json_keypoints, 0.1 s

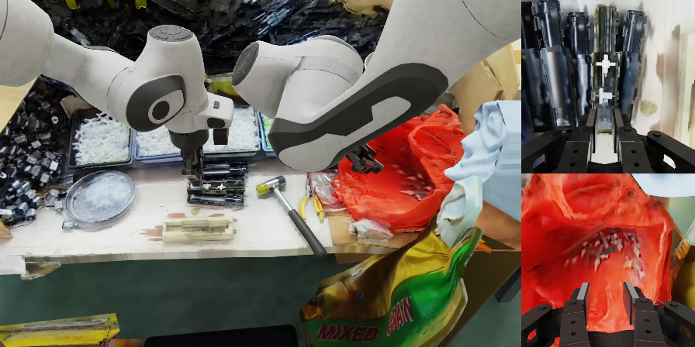R 437 -254 153, 7 -69 -72, -99 -10 0, 30. L 519 82 56, 0 0 -100, -100 10 0, 13. Camera -124 -13 727, 69 -4 -72, -8 -100 -2
{"right": {"points": [428.5, -171.2, 239.3, 462.3, -251.5, 153.1, 412.5, -256.7, 152.9]}, "left": {"points": [519.5, 81.4, 175.6, 502.6, 83.2, 55.6, 535.5, 80.0, 55.5]}}

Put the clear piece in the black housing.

{"left": {"points": [521.2, 80.2, 173.1, 510.6, 81.2, 53.2, 530.5, 79.2, 53.1]}}
